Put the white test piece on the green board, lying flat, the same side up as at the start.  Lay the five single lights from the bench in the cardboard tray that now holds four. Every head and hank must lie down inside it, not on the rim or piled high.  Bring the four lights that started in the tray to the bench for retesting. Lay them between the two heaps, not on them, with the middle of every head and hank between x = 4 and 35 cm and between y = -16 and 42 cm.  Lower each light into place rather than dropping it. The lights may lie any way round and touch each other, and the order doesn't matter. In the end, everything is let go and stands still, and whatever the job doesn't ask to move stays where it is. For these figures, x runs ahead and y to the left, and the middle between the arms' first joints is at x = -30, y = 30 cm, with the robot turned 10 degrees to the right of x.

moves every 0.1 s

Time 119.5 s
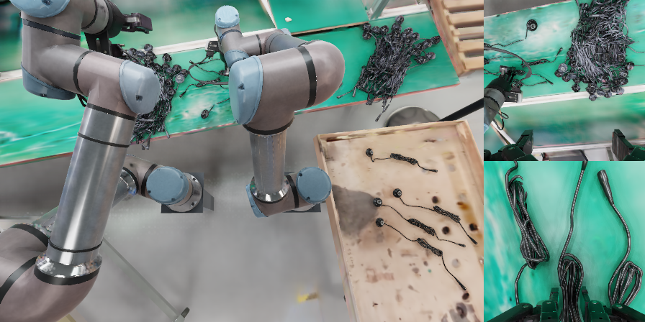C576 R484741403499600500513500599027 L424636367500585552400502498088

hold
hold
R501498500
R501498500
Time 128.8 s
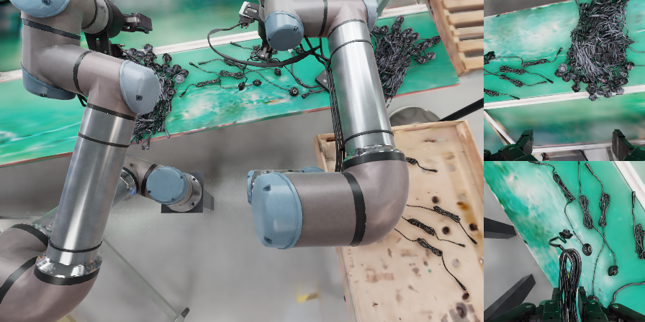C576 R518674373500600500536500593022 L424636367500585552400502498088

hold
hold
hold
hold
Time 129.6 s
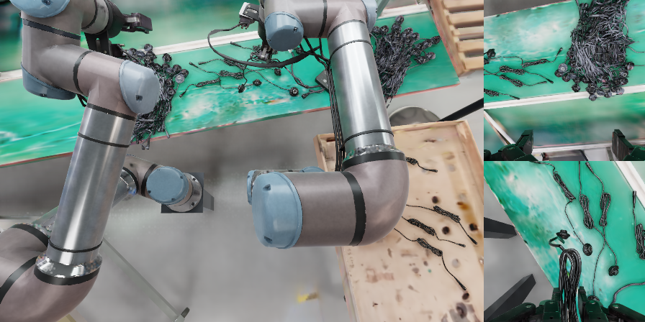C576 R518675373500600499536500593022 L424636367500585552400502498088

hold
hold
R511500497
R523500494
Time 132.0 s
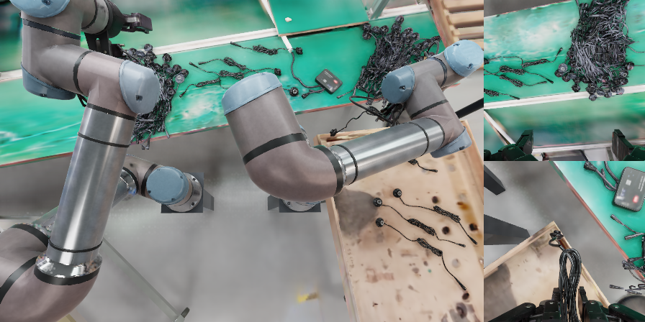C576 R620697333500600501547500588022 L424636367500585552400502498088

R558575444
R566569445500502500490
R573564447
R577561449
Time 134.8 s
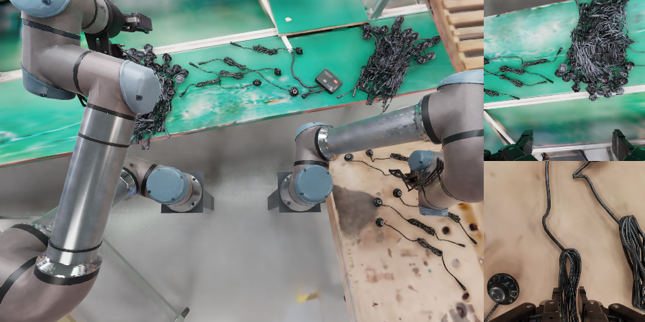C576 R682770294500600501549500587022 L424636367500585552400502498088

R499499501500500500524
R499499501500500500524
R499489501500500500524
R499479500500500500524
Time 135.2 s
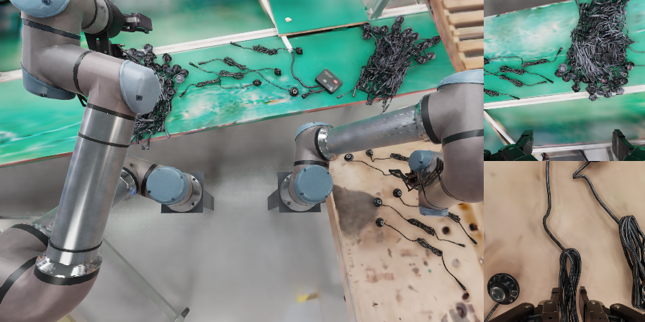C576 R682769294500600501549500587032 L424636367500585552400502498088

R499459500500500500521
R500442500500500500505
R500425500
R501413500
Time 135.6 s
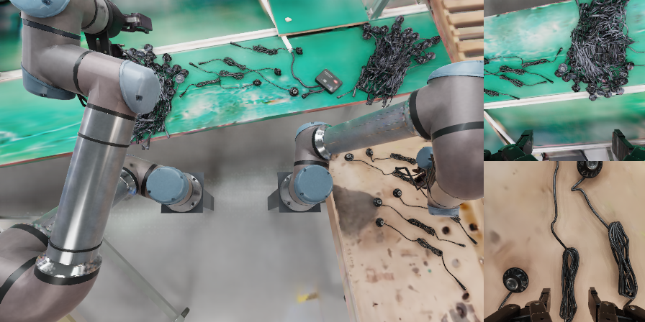C576 R682760294500600501549500587046 L424636367500585552400502498088

R500410500
R500410500
R499423500
R499435500
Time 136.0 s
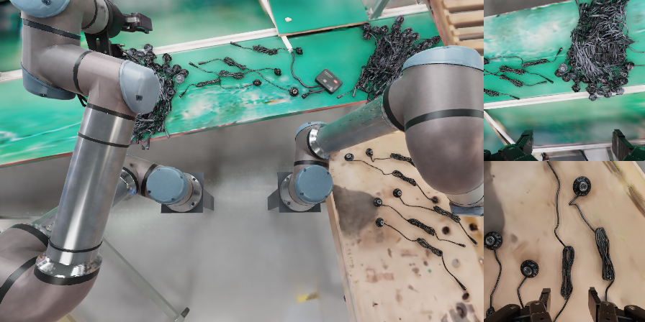C576 R682739294500600501549500587046 L424636367500585552400502498088

R499455500
R500472500
R500485500
R500492500
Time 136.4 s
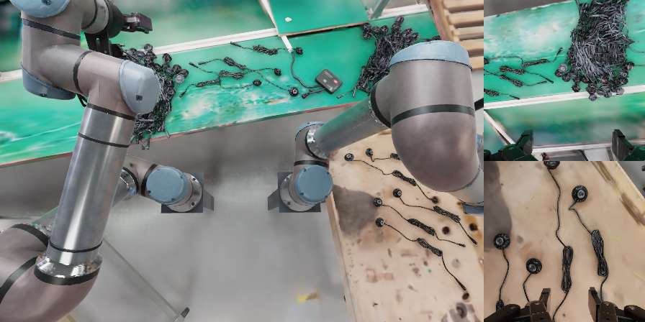C576 R682728294500600501549500587046 L424636367500585552400502498088

R501496500
R501498500
hold
hold
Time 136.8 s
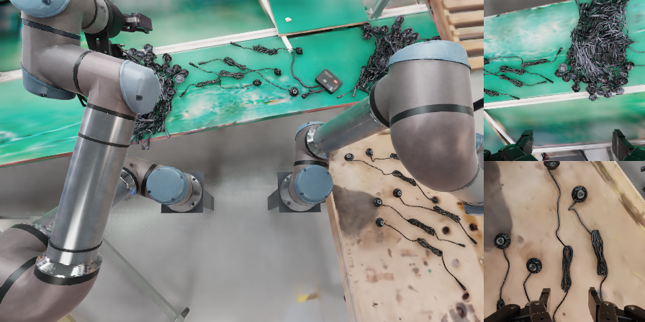C576 R682727294500600501549500587046 L424636367500585552400502498088

hold
hold
hold
hold
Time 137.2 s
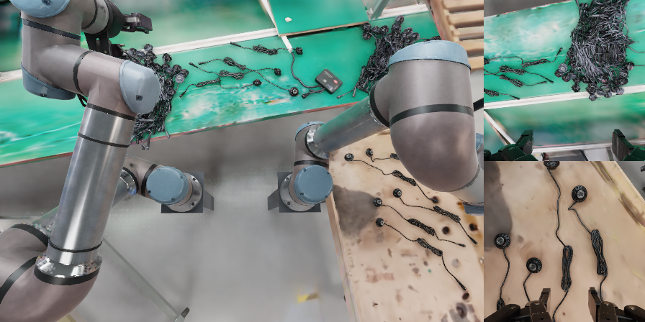C576 R682727294500600501549500587046 L424636367500585552400502498088

hold
hold
hold
hold
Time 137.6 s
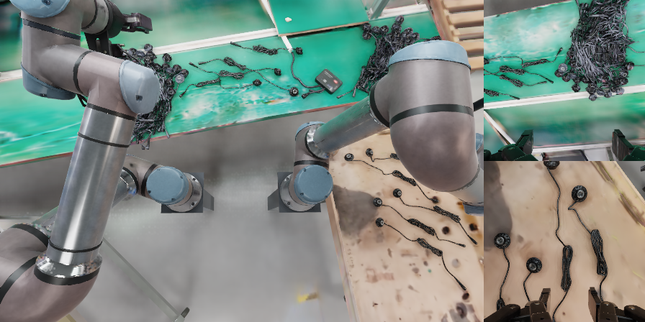C576 R682727294500600501549500587046 L424636367500585552400502498088

hold
hold
hold
hold
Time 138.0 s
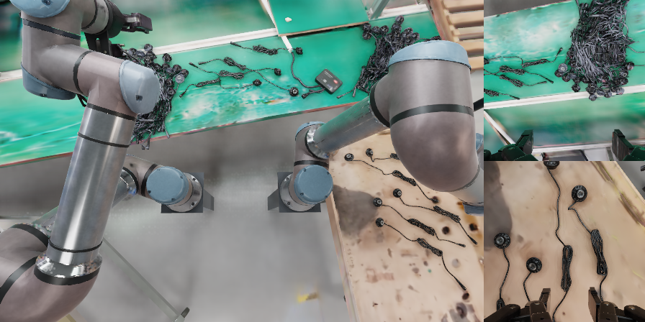C576 R682727294500600501549500587046 L424636367500585552400502498088

done
